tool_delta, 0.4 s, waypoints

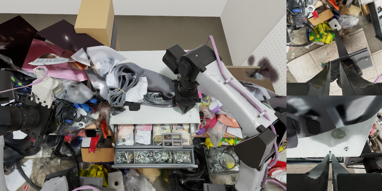R 152 619 273, 6 100 4, 100 -6 3, 4. L -268 530 181, 22 88 42, 91 -3 -42, 14. Camera 1953, 1 88 47, 100 -1 0

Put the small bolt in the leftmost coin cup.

R500499495500501500496 L500500500500500501499
